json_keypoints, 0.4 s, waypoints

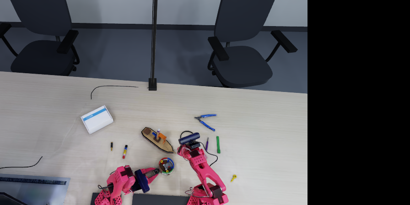R 195 -102 76, 42 17 -89, -32 -89 -33, 11. L 110 6 18, 45 -78 -43, -87 -50 0, 19. Camera -105 24 878, 57 0 -82, 4 -100 3
{"right": {"points": [144.4, -123.1, 183.1, 200.3, -88.6, 81.5, 190.3, -116.2, 71.4]}, "left": {"points": [55.1, 99.9, 69.7, 92.5, -3.6, 18.0, 126.5, 16.1, 18.1]}}

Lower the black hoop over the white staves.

{"right": {"points": [169.9, -154.3, 137.6, 242.9, -127.4, 44.9, 240.5, -157.2, 39.4]}, "left": {"points": [54.9, 99.8, 69.7, 100.7, 1.2, 18.0, 118.0, 11.2, 18.1]}}
